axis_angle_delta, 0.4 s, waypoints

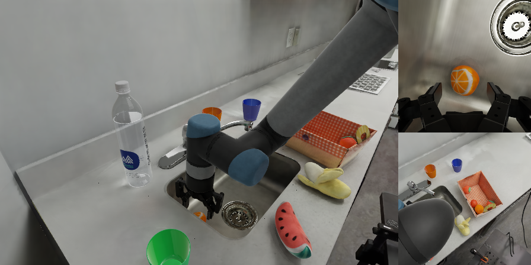R 571 127 -76, 6 3 -100, -95 -30 -6, 66. Camera 250 454 457, 59 -62 -51, -73 -68 -1

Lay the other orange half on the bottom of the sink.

position: -4.7 -7.0 13.4; rotation: -0.02 0.30 -0.95 5.0; gripper: 6.6
